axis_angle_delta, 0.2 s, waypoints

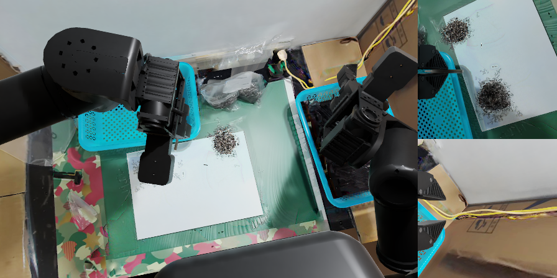R 395 -361 153, 63 -51 -59, -67 -74 -7, 31. L 353 47 123, 11 -9 -99, 35 93 -5, 5. Camera 152 17 773, 26 -5 -97, -19 -98 0

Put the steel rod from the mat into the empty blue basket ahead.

right position: 0.0 0.0 0.0; rotation: -0.60 0.09 -0.79 0.1; gripper: 3.3
left position: 2.3 1.9 0.1; rotation: 0.35 -0.51 0.79 1.3; gripper: 0.0
